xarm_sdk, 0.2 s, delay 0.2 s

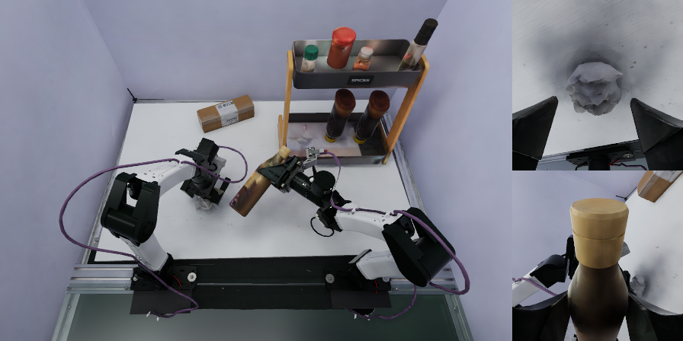R 277 -11 198, 65 76 -2, 24 -23 -94, 58. L 266 198 30, 15 -7 -99, -40 -92 0, 95. Camera -161 19 949, 51 0 -86, 0 -100 0
right.set_servo_cartesian([277.4, -11.3, 197.8, -91.3, -19.5, -40.1])
right.set_gripper_position(521)
left.set_servo_cartesian([266.2, 198.3, 30.4, -179.9, -9.4, -23.8])
left.set_gripper_position(847)

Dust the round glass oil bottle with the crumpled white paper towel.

right.set_servo_cartesian([277.5, -11.2, 197.6, -91.4, -19.5, -40.0])
right.set_gripper_position(167)
left.set_servo_cartesian([266.9, 196.4, 22.3, -180.2, -8.9, -24.4])
left.set_gripper_position(850)
